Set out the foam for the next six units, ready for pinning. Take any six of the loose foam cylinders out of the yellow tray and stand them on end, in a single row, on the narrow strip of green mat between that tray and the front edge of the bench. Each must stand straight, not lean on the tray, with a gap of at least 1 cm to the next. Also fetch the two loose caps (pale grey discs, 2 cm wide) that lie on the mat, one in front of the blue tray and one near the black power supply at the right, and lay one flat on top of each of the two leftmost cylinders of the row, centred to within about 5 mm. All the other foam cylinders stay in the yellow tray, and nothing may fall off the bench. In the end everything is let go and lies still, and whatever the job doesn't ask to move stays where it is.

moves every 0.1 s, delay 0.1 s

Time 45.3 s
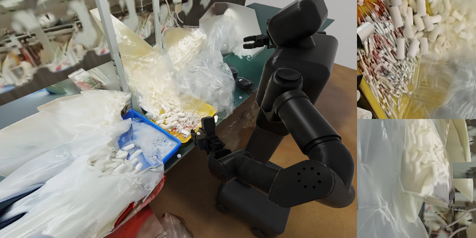C546 R603638559407527526527500596094e671663473 L520678399476552582596498529029e576599292

L482496511473500494500
L481495511474496494500
L482495511476492494500
L481496510477489494500
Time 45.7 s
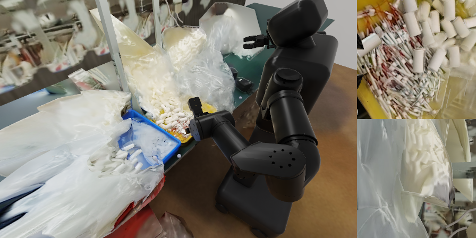C546 R603638559407527526527500596094e671663473 L514679401482582554594497535029e553596298

L483499507478485492500
L485499506479482491500
L488501504481480489500
L489503503483479488500
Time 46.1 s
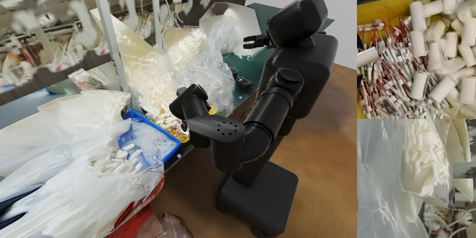C546 R603638559407527526527500596094e671663473 L509679404486596523583499556029e527596315

L491504501486480490500
L493504501489483491500
L496503500494488493500
L496501500496492496500
